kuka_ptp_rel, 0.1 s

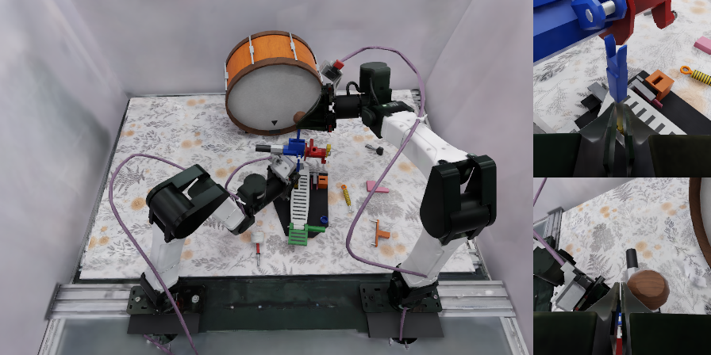R joints 13 103 82 -6 -70 -4, 391 -54 258, 9 98 -17, 93 -15 -35, 0. L joints -46 119 40 73 2 0, 344 -52 73, 67 -74 -9, -74 -67 0, 7. Camera -126 23 853, 51 2 -86, 0 -100 -2

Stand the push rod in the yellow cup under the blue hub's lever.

L: PTP_REL {A1 0.07, A2 -0.06, A3 0.15, A4 -0.32, A5 0.17, A6 -0.07}
L: GRIP(0.0)
